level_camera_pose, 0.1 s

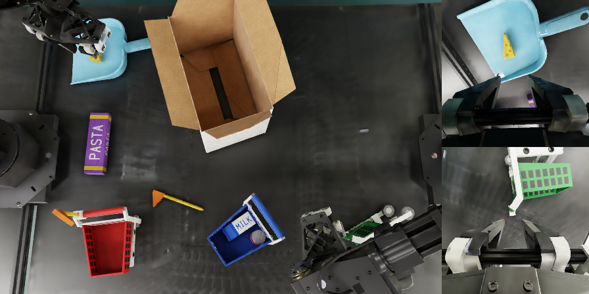R 191 711 -3, 43 86 28, 33 15 -93, 28. L -301 710 386, 2 100 0, 95 -1 -30, 42. Camera 802, -3 97 24, 100 3 0
R548678249543586528533515407028 L425678347502600500595499470042

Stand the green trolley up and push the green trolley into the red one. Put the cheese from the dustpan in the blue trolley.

R548678249543586528533515407029 L423685351501600500597499474043
